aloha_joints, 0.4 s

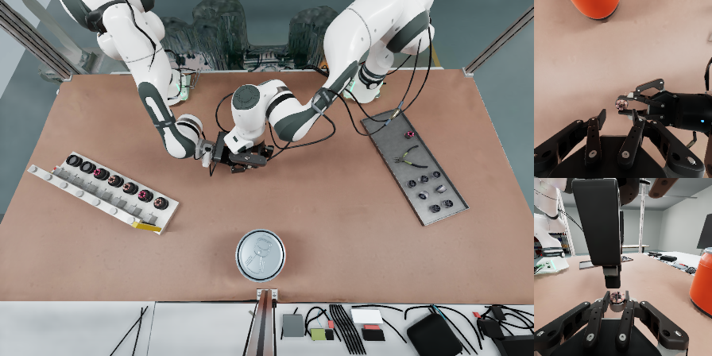R joints 36 29 -4 -126 124 117 -157, 462 -41 137, 16 96 -23, 99 -17 0, 36. L joints -35 40 -22 -78 15 115 -49, 460 -33 186, 0 0 -100, -17 -99 0, 58. Camera 818 25 943, -33 -2 -94, 0 100 -2
[-0.616, 0.704, -0.388, -1.366, 0.263, 2.001, -0.853, 0.65, 0.628, 0.511, -0.071, -2.203, 2.166, 2.045, -2.737, 0.40]

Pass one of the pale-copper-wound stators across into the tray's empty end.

[-0.628, 0.715, -0.378, -1.350, 0.266, 1.999, -0.866, 0.65, 0.631, 0.509, -0.077, -2.207, 2.167, 2.031, -2.740, 0.00]
